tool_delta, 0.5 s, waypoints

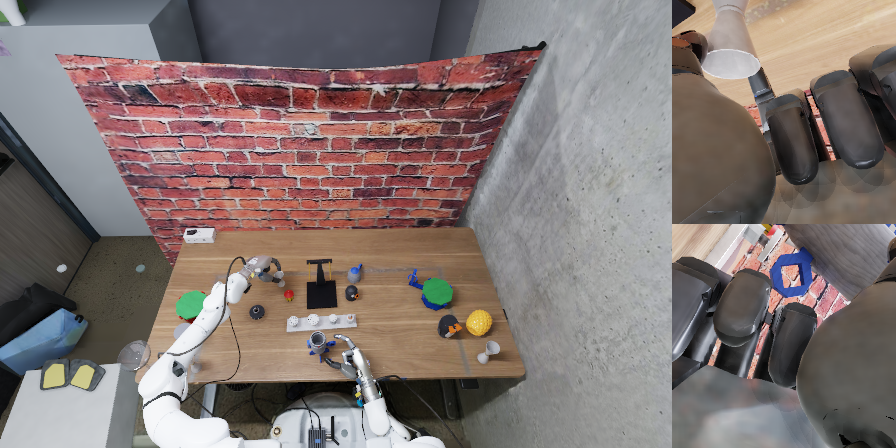R -24 1249 463, -93 17 34, -34 -1 -94, 76, tips -77 -121 230, -73 -214 229, -30 -139 134, -6 -137 139, 10 -146 127. L -248 1203 757, 35 94 3, -16 2 99, 36, tips -60 149 219, -61 196 220, -28 153 120, -7 157 116, 12 162 110. Camera 1339, -1 76 65, 100 1 0

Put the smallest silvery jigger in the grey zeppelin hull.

R500500500500500500502t500500500i500500500 L393335475506502522464t500500500i500500500m500500500
